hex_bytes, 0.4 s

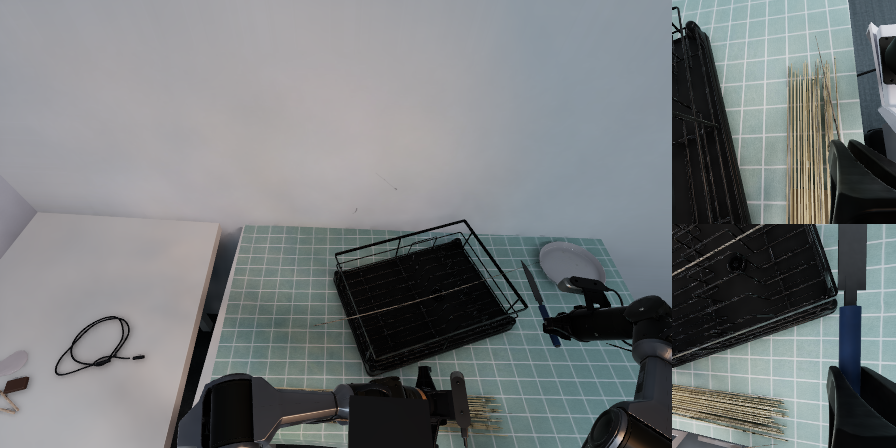R 481 743 311, -22 92 32, 97 24 -2, 15. L 224 802 160, 62 78 10, -4 16 -99, 3. Camera 925, 0 77 63, 100 0 0

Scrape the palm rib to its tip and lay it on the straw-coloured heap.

800800800800800800FFF6AA82898879E6CF7D9FC1
